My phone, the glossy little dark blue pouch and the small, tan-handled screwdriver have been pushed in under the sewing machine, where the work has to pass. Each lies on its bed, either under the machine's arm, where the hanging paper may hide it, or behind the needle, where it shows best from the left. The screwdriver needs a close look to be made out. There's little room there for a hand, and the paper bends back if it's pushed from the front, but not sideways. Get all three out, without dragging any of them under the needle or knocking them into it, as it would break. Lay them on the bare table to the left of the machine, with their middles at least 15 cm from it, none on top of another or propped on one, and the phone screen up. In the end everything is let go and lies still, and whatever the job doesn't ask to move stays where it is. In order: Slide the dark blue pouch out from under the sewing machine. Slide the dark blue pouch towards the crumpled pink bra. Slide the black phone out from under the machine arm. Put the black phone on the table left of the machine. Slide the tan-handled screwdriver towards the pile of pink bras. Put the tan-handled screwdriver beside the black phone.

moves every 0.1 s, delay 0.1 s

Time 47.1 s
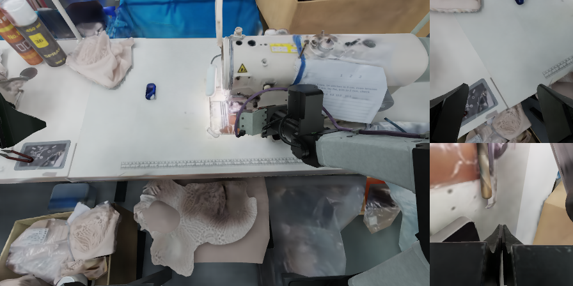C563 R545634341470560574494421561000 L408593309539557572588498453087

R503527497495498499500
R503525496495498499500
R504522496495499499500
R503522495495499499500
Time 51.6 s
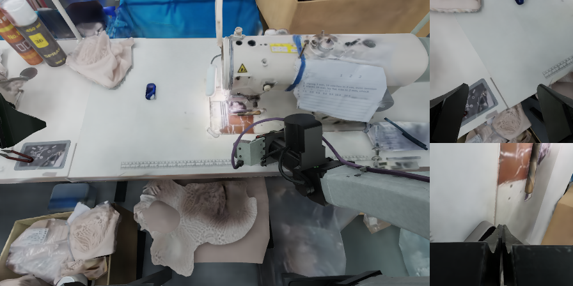C563 R542638322471565570489425565000 L408593309539557572588498453087

R505515480490502498500
R505515483491502498500
R505515486491502498500
R505515488492501498500
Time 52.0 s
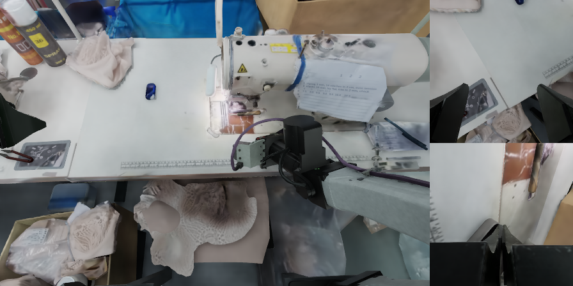C563 R542638320471566569490426567000 L408593309539557572588498453087

R505515488492501498500
R505515489493501498500
R505514489493501498500
R504514489493501498500
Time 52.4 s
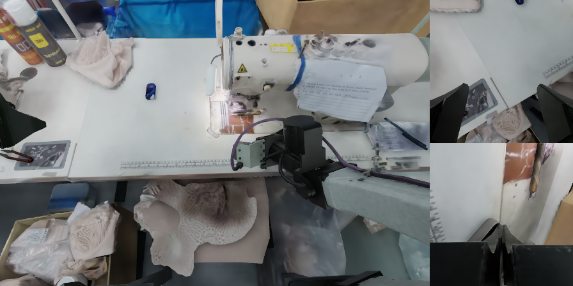C563 R542638319471567569491427567000 L408593309539557572588498453087

R505514489493501498500
R505514490493501498500
R504514490493500498500
R504514490493500498500
R504514490493500498500
R504514490493500498500
R504514490493500498500
R504514490493500498500
R504505490493500498500
R503497491493500498500
R503489492494500498500
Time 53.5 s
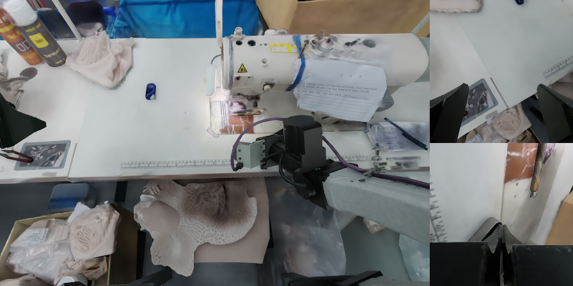C563 R543638318472568568491428569000 L408593309539557572588498453087

R500480497496500498500
R498472503
R496463509503499500500
R495463514508506504500
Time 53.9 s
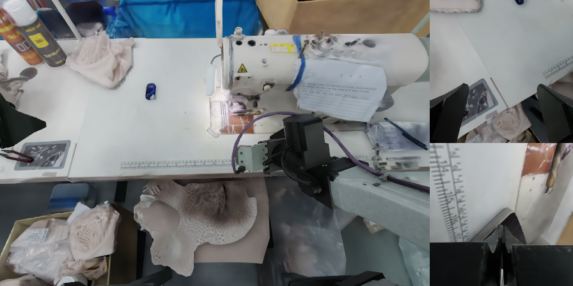C563 R544638312475577559490438577000 L408593309539557572588498453087

R494463519512513508500
R492463523516519512500
R493463526518523514500
R494462526519525515500
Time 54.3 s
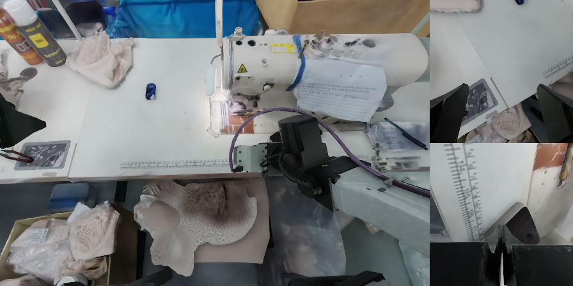C563 R544638308480580556500443582000 L408593309539557572588498453087

R495461528521527516500
R495459530522527516500
R494457532524528517500
R493457533525528517514
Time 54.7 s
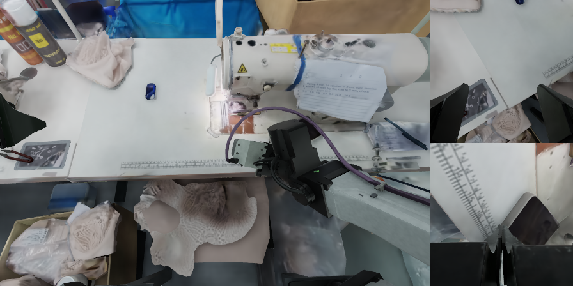C563 R545639305490580560524444579000 L408593309539557572588498453087

R492457533525528517505
R491457533526528518500
R491458534526528518500
R490459534526528518506
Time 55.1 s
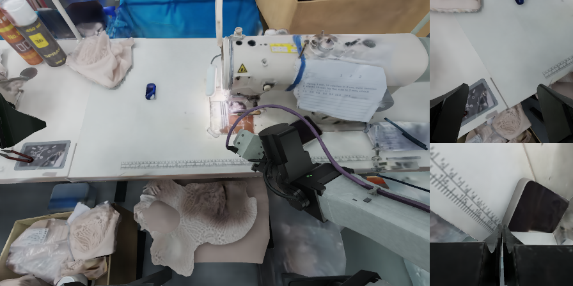C563 R546638303502576565547442567001 L408593309539557572588498453087

R489460534525528518506
R488461533525528518506
R488462533524528518500
R488464532524528517505
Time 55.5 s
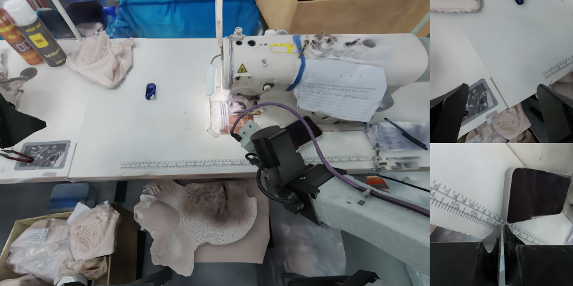C563 R547636303513572569567442547003 L408593309539557572588498453087

R489466530524528517505
R488468529524528517505
R488469528523528517500
R488470528523528517506
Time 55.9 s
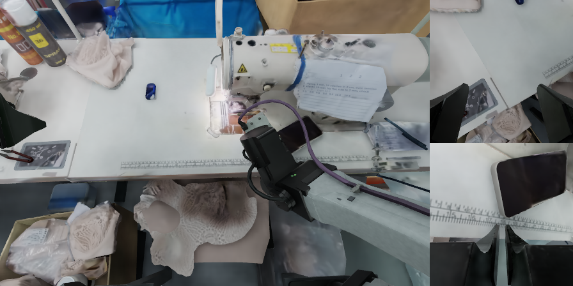C563 R547635302526568569580445524008 L408593309539557572588498453087

R488471528523528516506
R488473527523527516510
R488475526523527516507
R488476526523527516513
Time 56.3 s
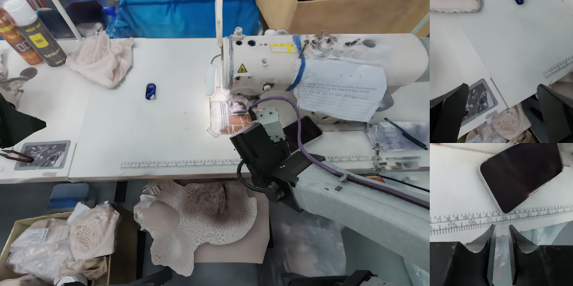C563 R547634302538565566588452497018 L408593309539557572588498453087

R487477526523527515510
R486478527524527515518
R487479526523527514513
R488481526523527514525
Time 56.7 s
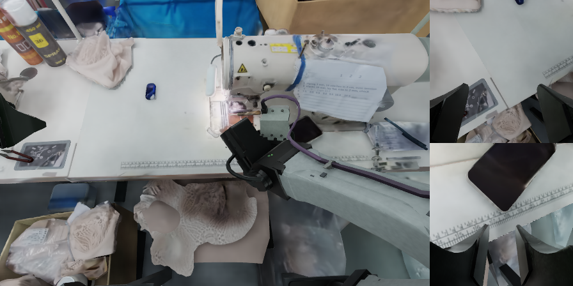C563 R547633302549562561587461470037 L408593309539557572588498453087

R488482526523526513518
R488485526523526512526
R488487526523526512517
R488491527523525512521
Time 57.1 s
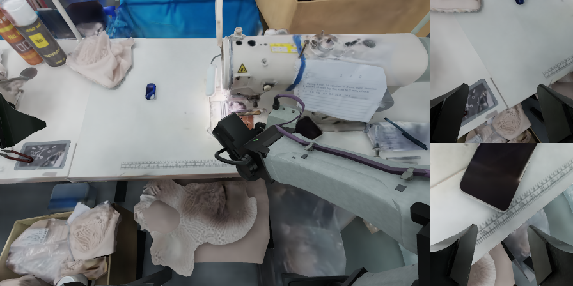C563 R546633303560561553578472444069 L408593309539557572588498453087

R490494526522525511512
R491496526520521510509
R492496526519516508500
R493497526517512507500
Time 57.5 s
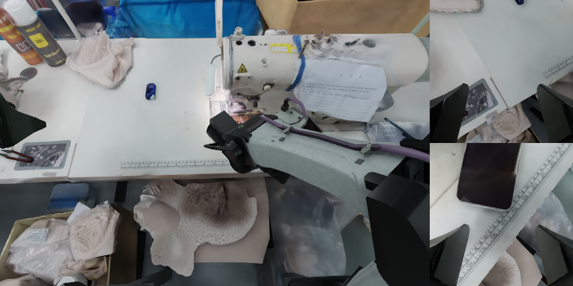C563 R546635303567560544564483425086 L408593309539557572588498453087

R493497528516510506500
R492498530516509506500
R491497529515507505500
R492495528513505504500
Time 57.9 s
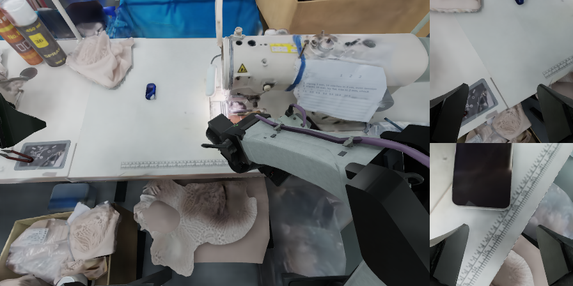C563 R546637303570559540556489418086 L408593309539557572588498453087

R492493528512502504500
R491492528511501503500
R492492528510500503500
R492492528510500503500
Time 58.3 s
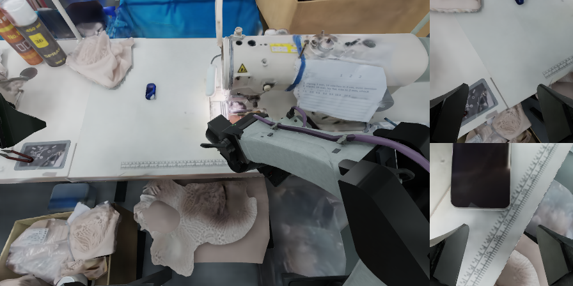C563 R546637303571559539553492415086 L408593309539557572588498453087

R491492528510500503500
R492493525509499502500
R493496519508499502500
R494499513506498502500
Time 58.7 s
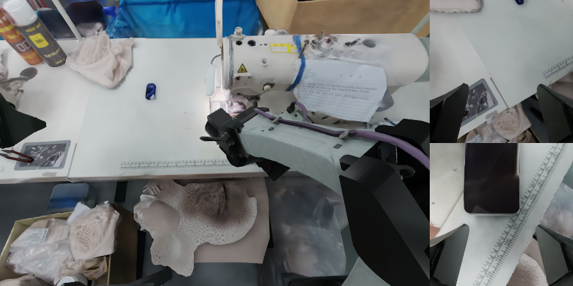C563 R545635307571557541552496415086 L408593309539557572588498453087

R495500509504499502500
R496500506
R498501503
hold
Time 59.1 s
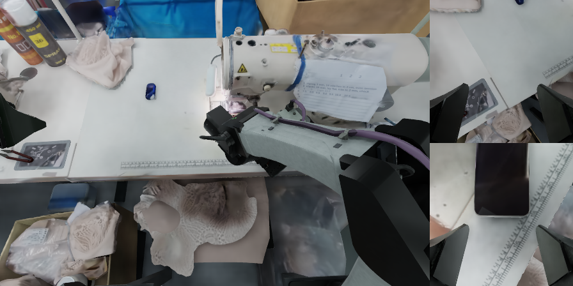C563 R544635310570556544553500415086 L408593309539557572588498453087

hold
hold
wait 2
R504501501
R507503502500501499500
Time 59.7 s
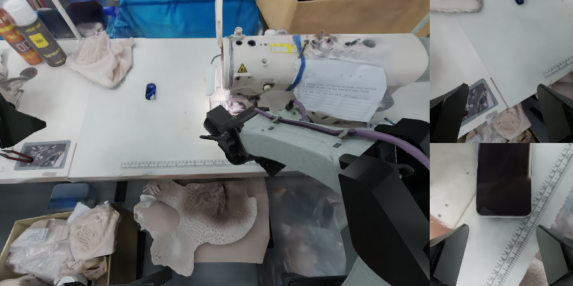C563 R544635310570557544553501415086 L408593309539557572588498453087

R511504504
R512506505501500498500
R515507506501500497500
R517508505501499496500
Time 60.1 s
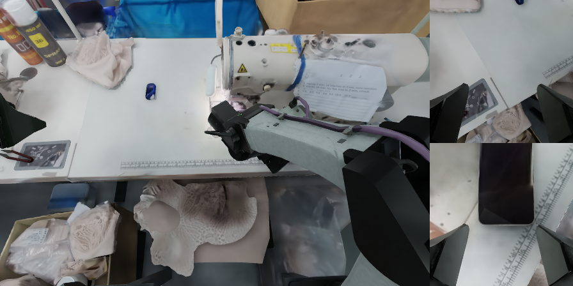C563 R546636313570556544552502414086 L408593309539557572588498453087

R519509504501499495500
R521510505501500495500
R522510505501502497500
R519510502500502498500
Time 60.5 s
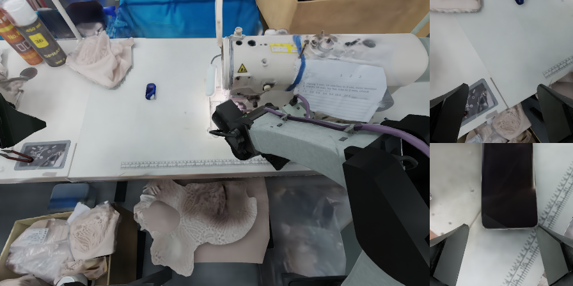C563 R549636316572552547554502416086 L408593309539557572588498453087

R516511499
R516511498500501498500
R519511500500502497500
R522511501502503497500
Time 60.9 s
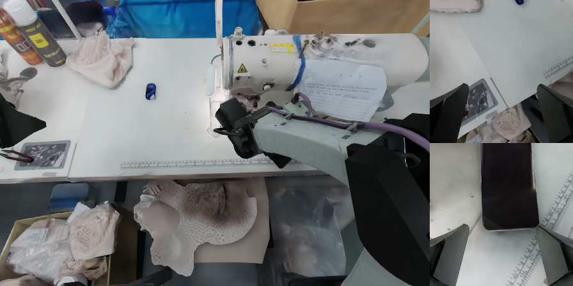C563 R550636316572551547555500417086 L408593309539557572588498453087

R524512503502504497500
R525512503503505498500
R525511503503506498500
R525511503504506498500
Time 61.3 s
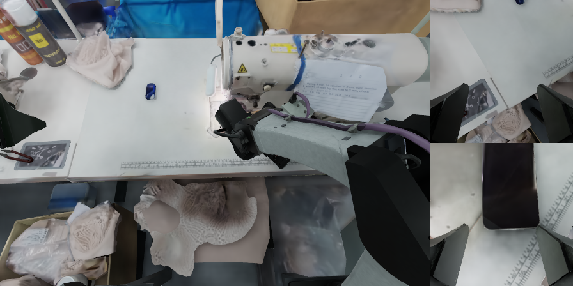C563 R550636316571551549557498418086 L408593309539557572588498453087

R525511503504507499500
R525511503504507499500
R525511503504507499500
R525511503504507499500
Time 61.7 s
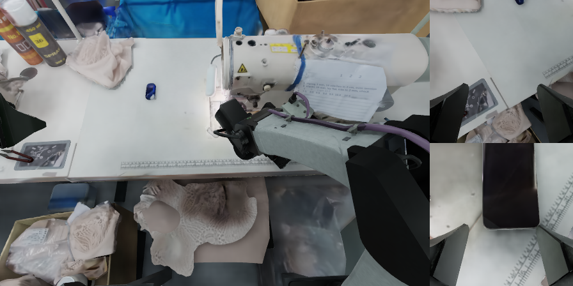C563 R550636316571551549558497418086 L408593309539557572588498453087

R525511503504507499500
R525511503504507499500
R525511503504507499500
R525511503504507499500
R525511503504507499500
R525511503504507499500
R525511503504507499500
R500500500500500500500
hold
R497499498
R497499499
R499500496502500500500
R501501493503499500500
R502501492504499500500
R504502490505499500500
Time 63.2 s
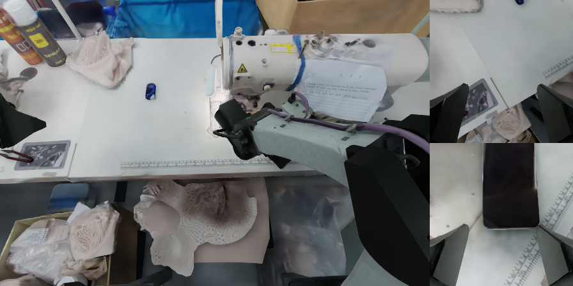C563 R550636316571550549558497419086 L408593309539557572588498453087

R504501488505499501500
R504499488504499502500
R504498490503499502500
R501493496504500502500
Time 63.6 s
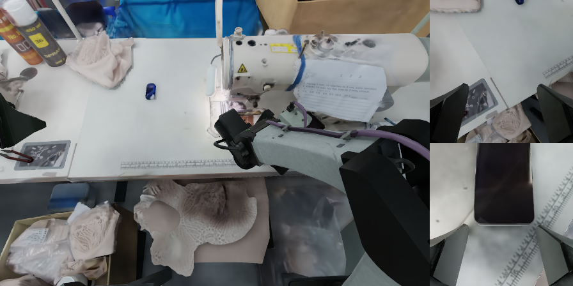C563 R551639314571548551560498420086 L408593309539557572588498453087

R500493496503500502500
R500493496503500502500
R501493496503500502500
R501493497503500502500
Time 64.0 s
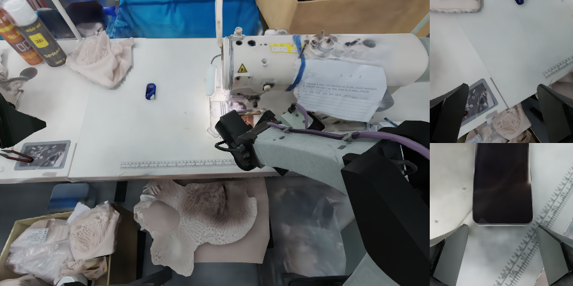C563 R551639313571548552560498420086 L408593309539557572588498453087

R500493500503500502500
R499496501
hold
hold
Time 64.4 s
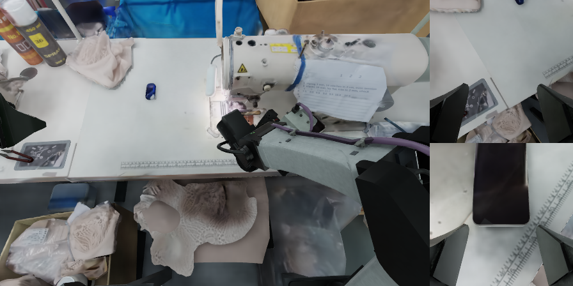C563 R551637313570548553560502420086 L408593309539557572588498453087

hold
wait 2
R502501501
R504501502499499500500
R506501504
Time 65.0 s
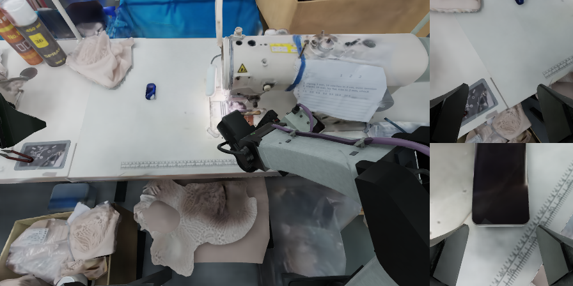C563 R551637313570548553560502420086 L408593309539557572588498453087

R506500505
R508500506
R507500506
R507501506
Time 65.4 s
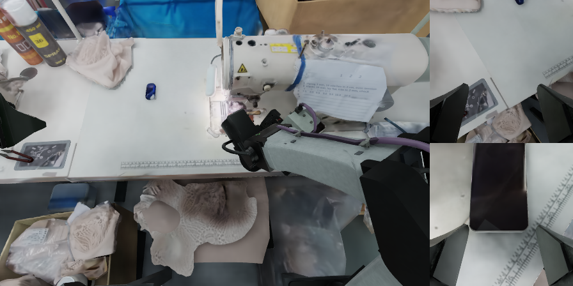C563 R554637313570547553560502420086 L408593309539557572588498453087

R506501507
R507502508
R507503508
R504503506
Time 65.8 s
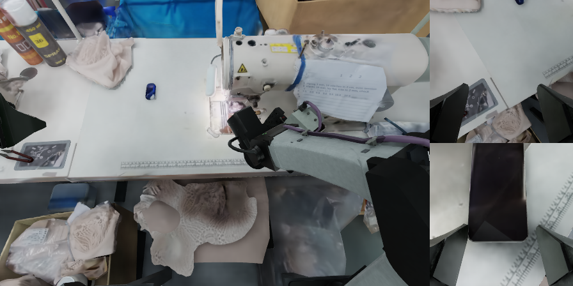C563 R556637315571547553559502420086 L408593309539557572588498453087

R503503506
R502503506
R503504505
R502505507
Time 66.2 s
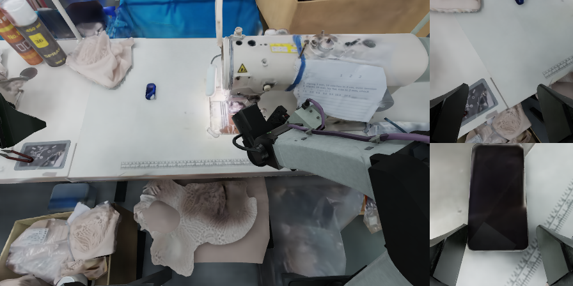C563 R558638317571546553559501420086 L408593309539557572588498453087

R501505508498498501500
R500506507498498501500
R499506505498498502500
R498507504498498502500
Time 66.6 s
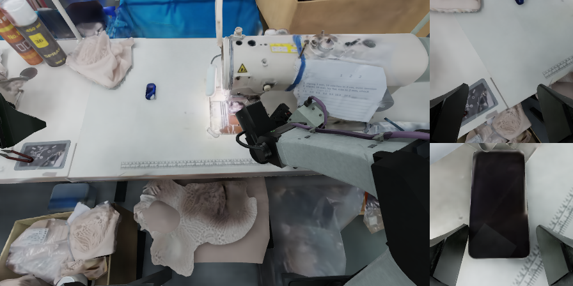C563 R560637318571546553559502420086 L408593309539557572588498453087

R497507502497498502500
R497508501497498502500
R497508501497498501500
R497508501497498501500
